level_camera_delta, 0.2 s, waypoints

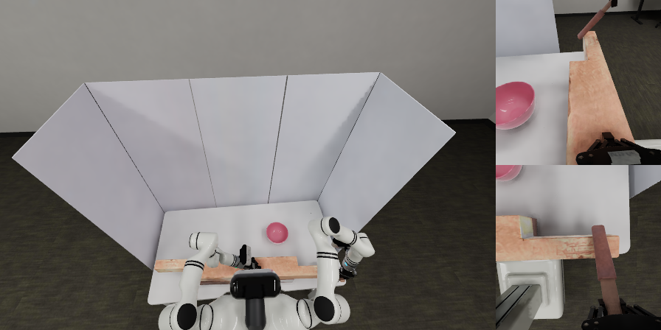R 477 1162 255, 1 98 -19, 100 0 3, 24. L 70 1264 334, 71 70 2, 3 0 -100, 0. Camera 1421, 0 75 66, 100 -1 0

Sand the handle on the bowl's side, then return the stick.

R514500499500500500476 L498502500500500501500
